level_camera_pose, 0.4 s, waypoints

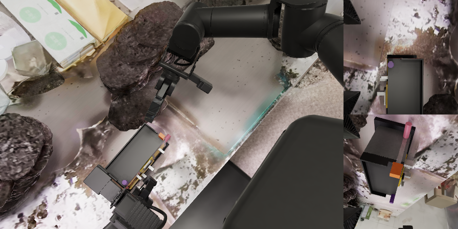R -72 777 235, -44 57 -69, -12 -80 -58, 108. L -109 756 0, -17 98 13, 62 0 78, 108. Camera 946, 0 95 31, 100 0 0
R482694309456557431488420442108 L473689250483598513562500578108

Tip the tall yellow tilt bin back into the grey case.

R482694309456557431488420442107 L472688248483597514562500578108
